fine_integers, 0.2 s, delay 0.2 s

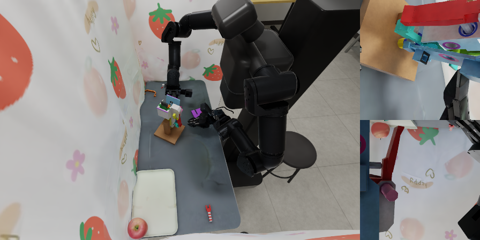R 298 -50 171, 3 99 17, -11 -16 98, 30. L 201 2 67, 82 -22 -52, -26 -97 0, 13. Camera 323 575 956, -5 -56 -83, -100 10 0
29787,-5037,17076,-692,19588,23155,2994,20093,242,6679,26086,-3460,14649,1286

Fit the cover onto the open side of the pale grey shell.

30004,-4793,17274,-629,19954,23037,0,20085,263,6681,26089,-3480,14649,1270
